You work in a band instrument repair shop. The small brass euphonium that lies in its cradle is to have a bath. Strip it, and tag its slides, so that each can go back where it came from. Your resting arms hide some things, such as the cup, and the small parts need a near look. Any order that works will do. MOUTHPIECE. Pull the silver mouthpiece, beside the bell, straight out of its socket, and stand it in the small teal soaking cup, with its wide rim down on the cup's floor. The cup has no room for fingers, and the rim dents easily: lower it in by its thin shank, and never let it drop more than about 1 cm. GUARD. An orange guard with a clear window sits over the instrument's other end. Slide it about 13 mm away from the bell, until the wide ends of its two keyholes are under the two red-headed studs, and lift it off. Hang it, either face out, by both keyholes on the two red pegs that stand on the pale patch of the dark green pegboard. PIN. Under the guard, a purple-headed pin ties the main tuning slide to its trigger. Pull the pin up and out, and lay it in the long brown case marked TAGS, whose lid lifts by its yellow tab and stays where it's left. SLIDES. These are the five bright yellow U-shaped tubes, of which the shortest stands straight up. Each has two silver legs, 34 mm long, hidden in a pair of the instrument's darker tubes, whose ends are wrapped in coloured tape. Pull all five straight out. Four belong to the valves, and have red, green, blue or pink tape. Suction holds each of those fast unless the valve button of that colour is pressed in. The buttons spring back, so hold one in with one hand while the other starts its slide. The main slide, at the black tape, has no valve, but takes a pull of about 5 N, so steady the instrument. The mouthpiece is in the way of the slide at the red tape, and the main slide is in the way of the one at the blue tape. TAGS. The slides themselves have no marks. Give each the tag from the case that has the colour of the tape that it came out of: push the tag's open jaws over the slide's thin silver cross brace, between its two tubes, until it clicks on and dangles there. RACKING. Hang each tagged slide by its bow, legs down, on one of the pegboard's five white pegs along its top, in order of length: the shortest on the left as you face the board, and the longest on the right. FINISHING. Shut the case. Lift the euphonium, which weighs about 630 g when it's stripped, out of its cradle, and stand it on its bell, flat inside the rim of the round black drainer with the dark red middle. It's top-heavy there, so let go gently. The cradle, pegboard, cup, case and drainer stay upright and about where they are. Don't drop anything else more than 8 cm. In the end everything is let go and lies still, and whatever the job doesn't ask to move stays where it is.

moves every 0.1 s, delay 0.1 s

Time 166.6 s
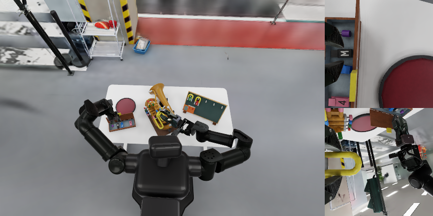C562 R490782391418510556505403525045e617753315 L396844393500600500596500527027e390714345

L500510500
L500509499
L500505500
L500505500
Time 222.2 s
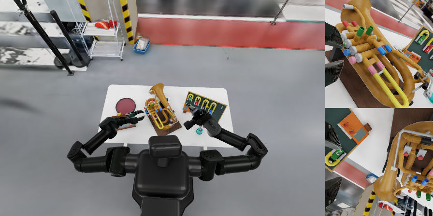C562 R546793407472564571455426549055e625742302 L458819405564557552511559420026e373759299

R494500497486529532500
R495499498486529532500
R494497499487529533500
R497495501487530533500
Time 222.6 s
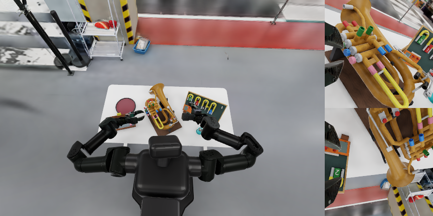C562 R545794406472566570520432571055e621751306 L458819405564557552511559420026e373759299

R497495501487530534500
R499495503487531535500
R485499496489520522500
R470502489492509509500
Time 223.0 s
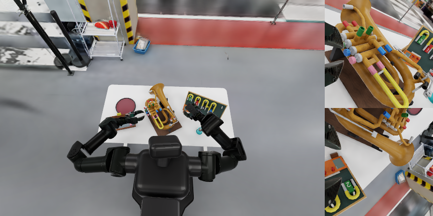C562 R544794406472566570572466560055e607773310 L458819405564557552511559420026e373759299

R466503486491505502500e492482539
R471503486492504501500e495481532
R468503485491504501500e494481532
R467507484490505500500e494480531
